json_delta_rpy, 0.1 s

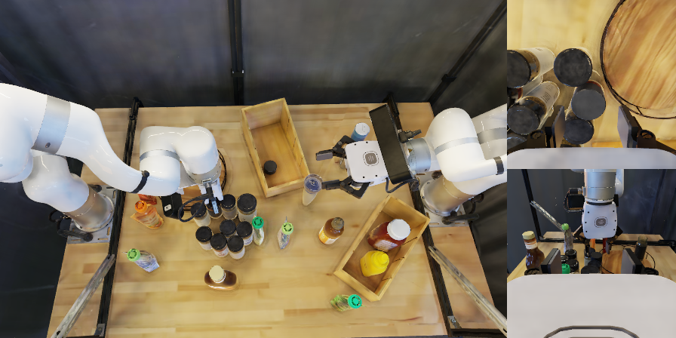R -19 -106 290, -5 98 -18, 100 5 0, 67. L -9 163 138, 0 -1 -100, 98 21 0, 59. Camera -336 69 984, 43 -2 -90, -5 -100 0

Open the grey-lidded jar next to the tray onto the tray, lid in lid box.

{"right": {"grip": 0.76}, "left": {"position": {"x": -1.5, "y": 1.5, "z": -7.3}, "rotation": {"roll": 0.2, "pitch": 0.0, "yaw": -0.1}}}
